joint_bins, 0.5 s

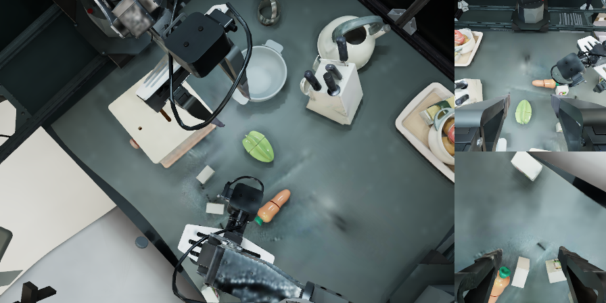R joints 24 24 -5 3 72 90, -204 -61 89, -4 -5 -100, -41 91 -3, 63. L joints -14 -27 34 27 34 -33, -34 91 277, 6 -79 -61, -100 -6 -1, 50. Camera -123 10 713, 9 9 -99, 70 -72 0

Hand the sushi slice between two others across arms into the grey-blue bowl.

100 151 89 142 152 67 255 155 116 135 76 124 195 201
